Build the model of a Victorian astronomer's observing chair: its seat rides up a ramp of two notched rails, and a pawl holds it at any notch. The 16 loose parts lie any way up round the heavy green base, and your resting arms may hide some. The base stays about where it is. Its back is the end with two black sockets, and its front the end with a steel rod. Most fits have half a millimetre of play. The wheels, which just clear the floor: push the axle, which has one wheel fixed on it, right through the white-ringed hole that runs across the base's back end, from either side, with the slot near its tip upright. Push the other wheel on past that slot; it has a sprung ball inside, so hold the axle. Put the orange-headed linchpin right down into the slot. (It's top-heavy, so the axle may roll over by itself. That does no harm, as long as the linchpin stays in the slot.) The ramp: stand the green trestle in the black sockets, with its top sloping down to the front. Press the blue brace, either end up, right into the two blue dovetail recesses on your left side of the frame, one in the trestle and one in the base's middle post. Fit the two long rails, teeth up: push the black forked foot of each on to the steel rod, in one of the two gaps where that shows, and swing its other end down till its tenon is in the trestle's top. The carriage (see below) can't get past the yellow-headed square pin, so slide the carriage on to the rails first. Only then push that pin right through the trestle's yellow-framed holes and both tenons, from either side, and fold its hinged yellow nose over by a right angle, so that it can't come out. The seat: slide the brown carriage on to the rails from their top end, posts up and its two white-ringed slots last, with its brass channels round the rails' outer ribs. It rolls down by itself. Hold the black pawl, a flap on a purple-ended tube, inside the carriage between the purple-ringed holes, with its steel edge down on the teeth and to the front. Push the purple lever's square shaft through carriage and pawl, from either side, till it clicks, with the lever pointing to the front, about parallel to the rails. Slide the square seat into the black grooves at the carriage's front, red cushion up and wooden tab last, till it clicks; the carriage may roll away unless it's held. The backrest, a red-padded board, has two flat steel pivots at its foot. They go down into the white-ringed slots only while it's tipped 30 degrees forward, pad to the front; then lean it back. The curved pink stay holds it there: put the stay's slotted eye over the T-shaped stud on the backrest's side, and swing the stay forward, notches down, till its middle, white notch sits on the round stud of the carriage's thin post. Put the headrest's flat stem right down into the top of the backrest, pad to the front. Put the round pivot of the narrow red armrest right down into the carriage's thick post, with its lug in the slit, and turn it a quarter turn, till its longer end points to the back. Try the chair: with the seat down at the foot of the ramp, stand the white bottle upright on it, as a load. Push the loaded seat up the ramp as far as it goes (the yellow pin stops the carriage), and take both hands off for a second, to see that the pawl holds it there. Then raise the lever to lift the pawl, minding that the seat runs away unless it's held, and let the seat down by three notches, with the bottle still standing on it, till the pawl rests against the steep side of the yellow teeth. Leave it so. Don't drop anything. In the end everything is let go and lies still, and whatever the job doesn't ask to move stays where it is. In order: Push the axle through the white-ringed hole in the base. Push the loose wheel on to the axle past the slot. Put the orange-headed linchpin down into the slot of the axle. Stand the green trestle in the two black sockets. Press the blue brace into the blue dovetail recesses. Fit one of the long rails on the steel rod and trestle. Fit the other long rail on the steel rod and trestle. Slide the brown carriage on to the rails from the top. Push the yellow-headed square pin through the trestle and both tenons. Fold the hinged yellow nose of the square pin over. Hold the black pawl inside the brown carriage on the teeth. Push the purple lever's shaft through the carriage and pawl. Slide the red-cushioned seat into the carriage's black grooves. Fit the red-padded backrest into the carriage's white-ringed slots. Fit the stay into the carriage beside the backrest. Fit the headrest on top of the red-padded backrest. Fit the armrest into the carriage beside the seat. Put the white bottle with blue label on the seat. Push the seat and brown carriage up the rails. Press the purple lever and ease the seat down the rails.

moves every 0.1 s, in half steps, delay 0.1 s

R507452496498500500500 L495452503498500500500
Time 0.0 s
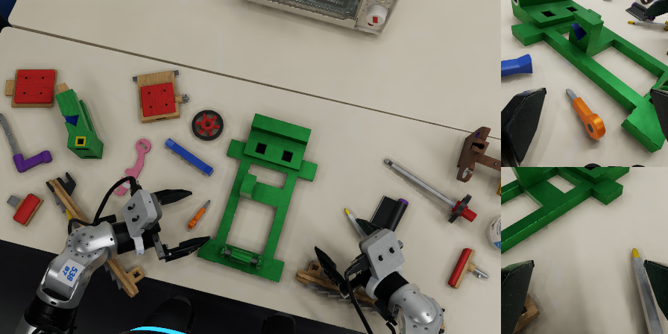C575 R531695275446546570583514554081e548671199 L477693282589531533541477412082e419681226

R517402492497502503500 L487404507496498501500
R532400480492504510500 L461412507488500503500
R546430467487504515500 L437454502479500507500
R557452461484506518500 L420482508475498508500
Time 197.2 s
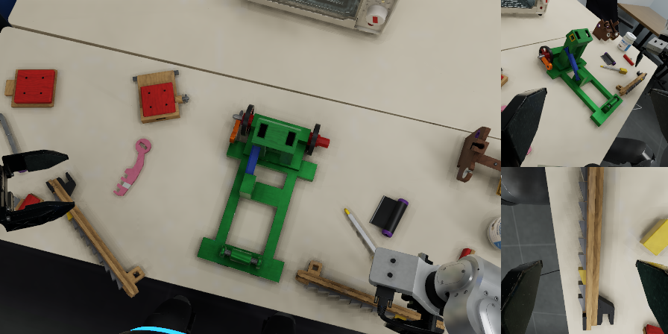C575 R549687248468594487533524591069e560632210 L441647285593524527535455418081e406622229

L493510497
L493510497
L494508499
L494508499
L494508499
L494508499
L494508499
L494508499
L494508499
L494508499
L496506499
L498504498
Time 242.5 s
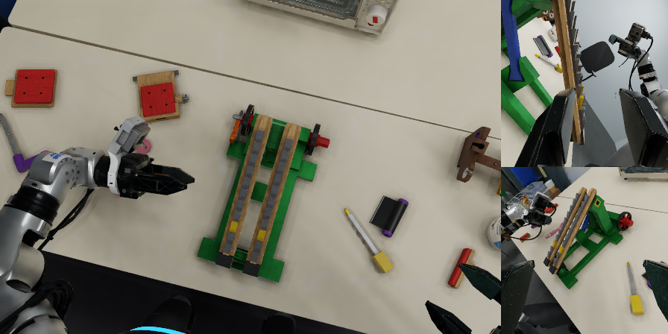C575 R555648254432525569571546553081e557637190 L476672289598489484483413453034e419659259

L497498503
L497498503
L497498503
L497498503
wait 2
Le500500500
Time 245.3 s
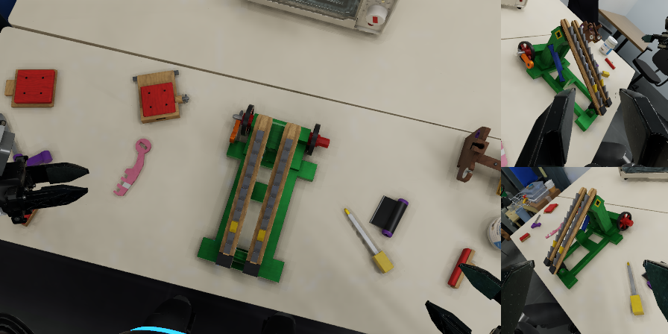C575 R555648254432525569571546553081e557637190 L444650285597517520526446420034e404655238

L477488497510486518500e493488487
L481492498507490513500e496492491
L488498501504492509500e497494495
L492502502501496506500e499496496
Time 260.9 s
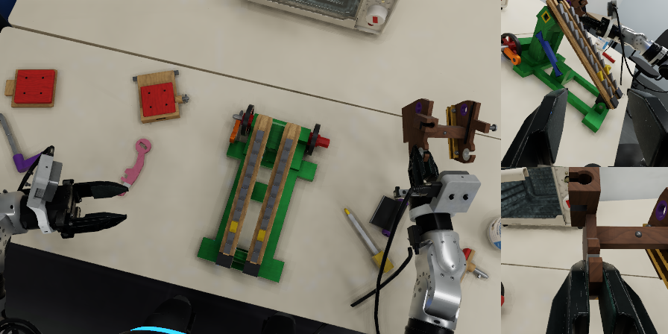C575 R558675306489511599598518509007e550669217 L457669280599502510510453412046e410671232

R442466487514474507494 L548518475508516488500
R434460482516470509494 L553516472509516486500
R443464484514474507494 L546512475509514486500
R444460480516474507494 L545506473511514485500
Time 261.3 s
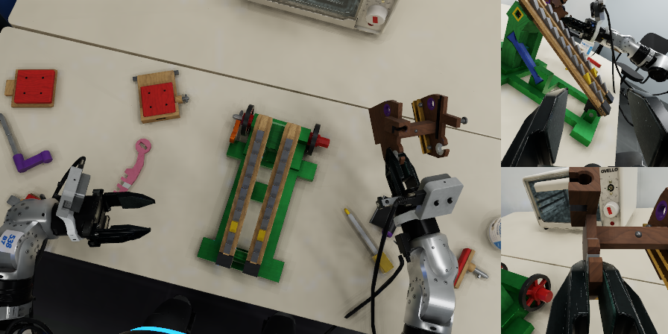C575 R547670304473503596594520526007e550670215 L465672277600492502499456410046e414676231

R439458475516470509494 L550504468511516483500
R448462477514474507494 L545502471509514486500
R449458473514474507494 L544498469511514485500e514512497
R445458465516470507494 L547494465512514481500e515512495
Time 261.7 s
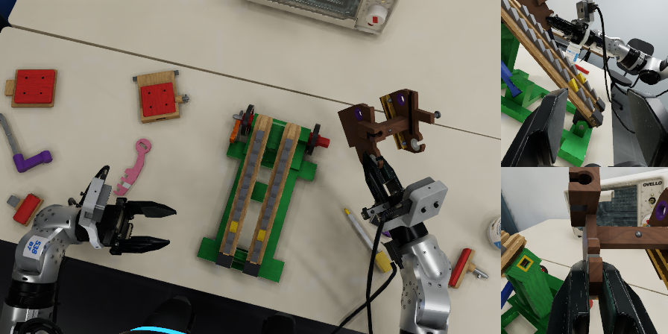C575 R537665300458496591588522542007e550670214 L471672273599484495489461408046e418680230

R452462468514474507494 L542492468510512481500
R451462464516474507494 L542488466508512480500
R447460457516472507494 L543486464510514479500
R454464459513474505494 L540488466510512481500
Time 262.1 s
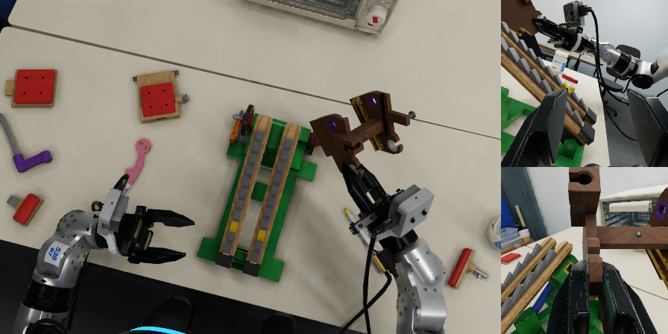C575 R527660294443488581578521559007e550670212 L478671268595472489480468407046e421682229

R453466455513472505494 L525492476508510490500
R450470450513470505494 L517494484505508495500
R455474455512472506494 L511494487503506497500
R454482451507472505494 L510496490503504497500
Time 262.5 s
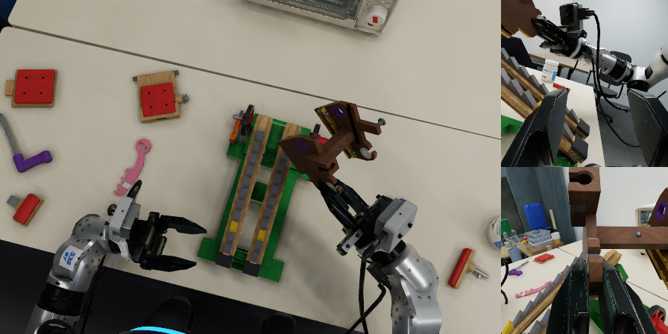C575 R519655287430482569566518573007e550670209 L481670266594468486476471407046e424684228

R450492444503468505494 L508496490
R455496447503470503494 L508496490e491494504
R455504445499470504494 L506498490e489492505
R454512443495470503494e491508479 L506494490
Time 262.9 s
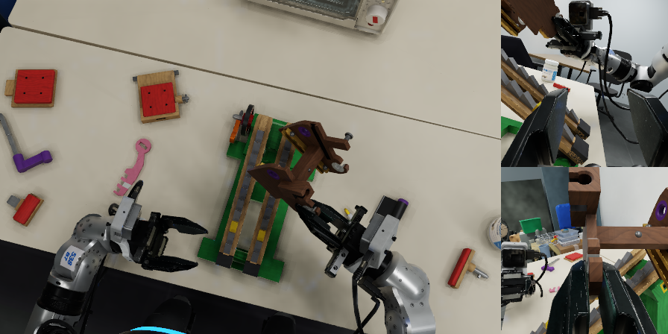C575 R511655278419480555553517583007e550670207 L481670266594469485476473407046e423683229

R457514446493472504494 L506496492
R465514453493476504494 L505498493
R474514459493480504494 L505498493
R475514463493482504494 L505498493
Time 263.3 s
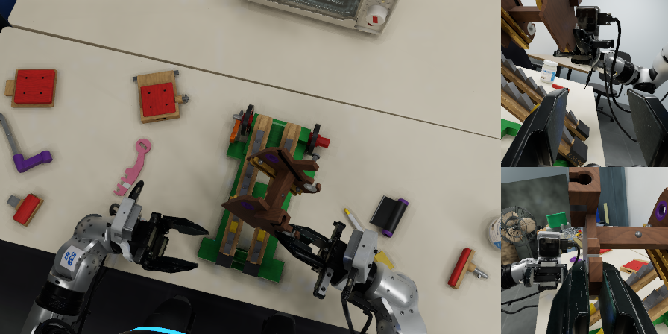C575 R504658269412481543539521590007e549670205 L482670266594469485476473407046e422683229

R481512469492486502494 L505498493
R484510475494488501494 L505498493
R487508478495490503494 L503496495
R490506482495492503494 L501496496
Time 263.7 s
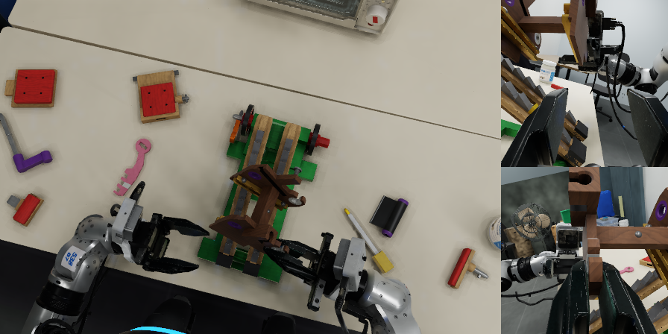C575 R501660265409482537532524592007e549670203 L482670265594468484475473407046e422683229

R490506484495492503494 L501498496
R490506484495492503494
R492506481495492503494 Le491494504
R492504483497494503494 Le491492504
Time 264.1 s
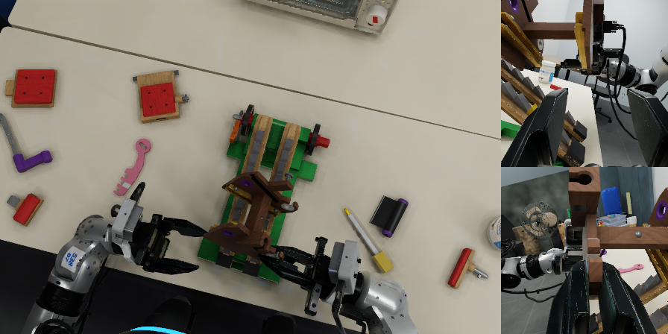C575 R500661263407482533528526592007e549670203 L482670265593468484475473407046e422683229

R495502489
R496500493
R499500496
R499500496
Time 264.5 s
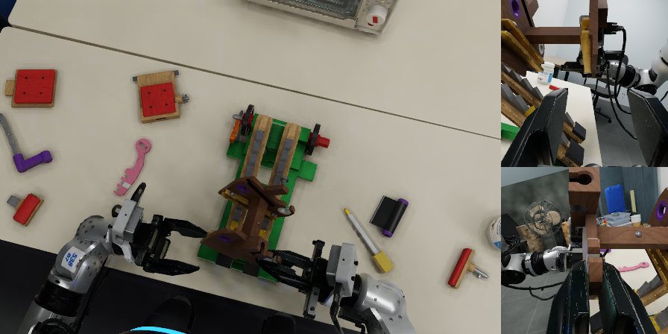C575 R499661262407483532527526593007e549670202 L482670265593468484474473407046e421682229

R499500496
hold
hold
hold
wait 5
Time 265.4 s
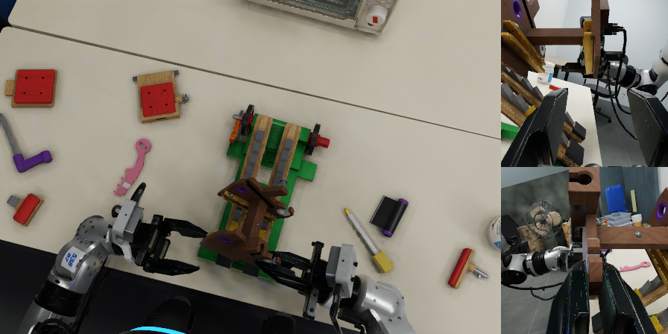C575 R499661262407482532527527592007e549670202 L482670265593468484474473407046e421682229

hold
hold
hold
L518494500500502500477
L532490497500502500477
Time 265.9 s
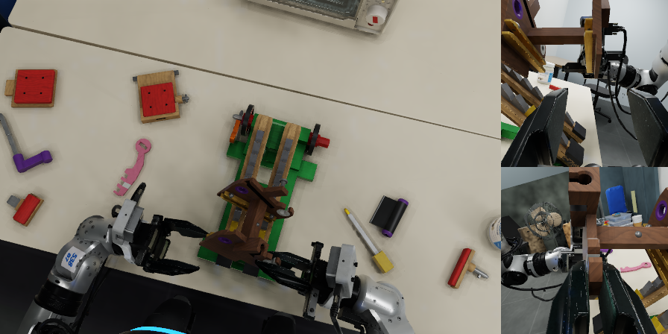C575 R499661262407482532527527592007e549670202 L483670265593468484475472407035e422682229

L538488496502502500488
L533490493
L529492493
L523492493
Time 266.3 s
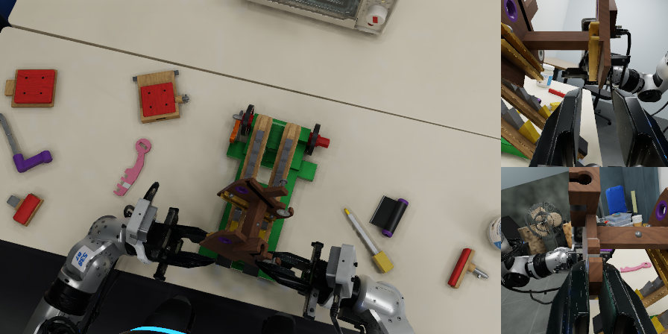C575 R499661262407482532527527592007e549670202 L488668264593467484474472407023e423683231

L521492493
L519492494
L519492494
L520494496
